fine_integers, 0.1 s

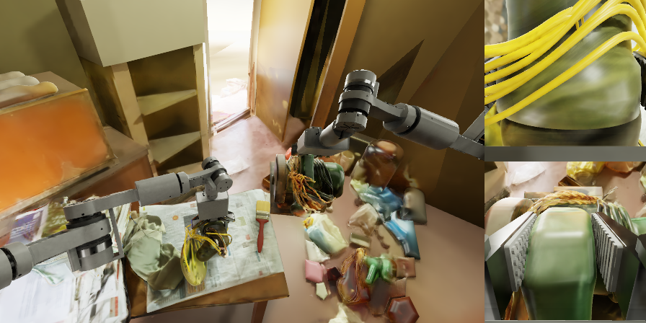R 609 -223 355, 68 -8 -73, -11 -99 1, 37. L 536 68 57, 5 2 -100, 22 -97 -1, 77. Base. Camera 57 -2 783, 77 -3 -64, -2 -100 3
60916,-22266,35477,28729,-1473,11272,3698,53603,6775,5729,-31031,-3525,-786,7718,0,0,0

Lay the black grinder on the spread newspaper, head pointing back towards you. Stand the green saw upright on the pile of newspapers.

60928,-22262,35458,28737,-1484,11275,0,53370,6541,6537,-31086,-3423,-678,8056,0,0,0
